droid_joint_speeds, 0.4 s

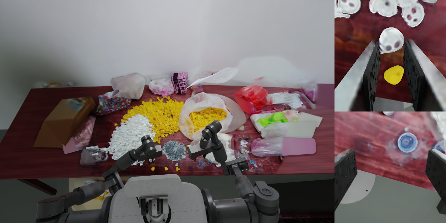R joints 143 -82 -109 -101 36 146 22, 381 -266 114, 0 0 -100, 26 -97 0, 61. L joints -118 -108 150 -91 -18 119 -79, 411 63 39, -1 -1 -100, 18 -98 1, 19. Camera -98 -32 1252, 62 -3 -79, -7 -100 -1

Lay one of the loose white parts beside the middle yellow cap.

[0.00, 0.00, 0.00, 0.00, 0.00, 0.00, 0.00, 0.36, -0.15, -0.30, 0.33, 0.54, -0.16, -0.31, -0.25, 0.85]
